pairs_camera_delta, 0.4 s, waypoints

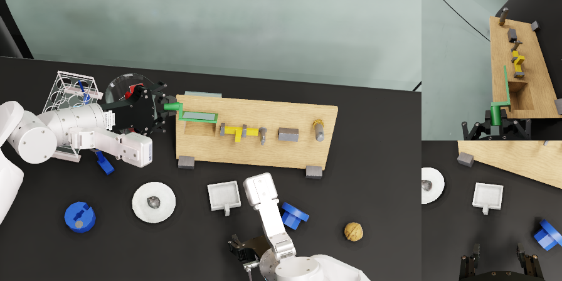R 77 174 959, -19 -14 97, 95 -26 15, 57. L -76 -62 958, 80 -20 57, -5 91 40, 16. Camera 1007, 0 -44 -90

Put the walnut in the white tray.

R: position x=+172 y=-4 z=+5 rotation rx=-12.6 ry=+6.7 rz=+4.6 grip=+1 | L: position x=+0 y=+0 z=+0 grip=-3
